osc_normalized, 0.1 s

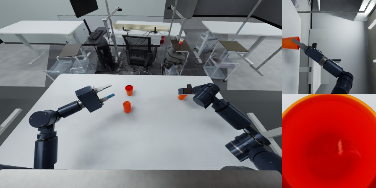R 648 -353 71, 58 1 -81, 1 -100 0, 67. L 526 180 233, 57 -82 -1, 0 -1 100, 82. Base. Head 0 52. Camera 153 0 675, 62 0 -79, 0 -100 1

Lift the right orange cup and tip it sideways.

[0.002, 0.001, 0.008, 0.000, 0.000, 0.000, 0.45, 0.000, 0.000, 0.000, 0.000, 0.000, 0.000, -0.77, 0.000, 0.000, 0.000, 0.000, 0.000]
